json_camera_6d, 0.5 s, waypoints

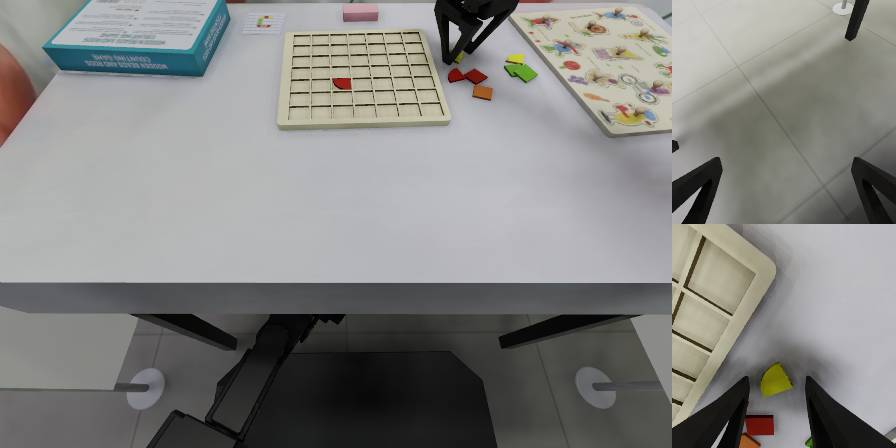R 185 -261 448, 0 48 88, 81 -52 29, 43. L -15 124 678, 37 -28 88, 83 54 -18, 99. Base. Camera 274, -1 -49 -87
{"right": {"position": [0.185, -0.261, 0.448], "rotation": [-0.592, -0.705, 0.390, 0.806, -0.519, 0.286], "gripper": 0.043}, "left": {"position": [-0.015, 0.124, 0.678], "rotation": [0.424, -0.796, -0.432, 0.826, 0.536, -0.175], "gripper": 0.099}, "base": [0.000, 0.000, 0.000]}

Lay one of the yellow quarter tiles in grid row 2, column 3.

{"right": {"position": [0.186, -0.260, 0.450], "rotation": [-0.594, -0.704, 0.391, 0.805, -0.522, 0.282], "gripper": 0.017}, "left": {"position": [-0.015, 0.124, 0.678], "rotation": [0.430, -0.791, -0.435, 0.828, 0.537, -0.160], "gripper": 0.099}, "base": [0.000, 0.000, -0.001]}
